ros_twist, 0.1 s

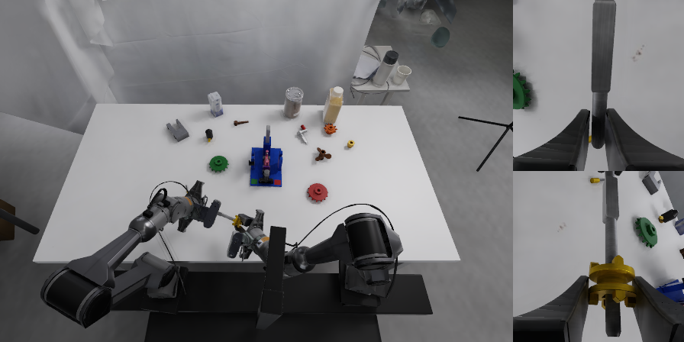R 151 71 88, 73 50 -48, 66 -31 69, 33. L 204 202 98, 43 -19 -88, -80 37 -47, 10. Camera -173 38 927, 52 -2 -85, -1 -100 2

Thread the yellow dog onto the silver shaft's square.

right_twist: {linear: {x: 0.007, y: 0.016, z: -0.002}, angular: {x: 0.00, y: 0.00, z: 0.00}}
right_gripper: {position: 0.000}
left_twist: {linear: {x: 0.000, y: 0.000, z: 0.000}, angular: {x: 0.00, y: 0.00, z: 0.00}}
left_gripper: {position: 0.000}
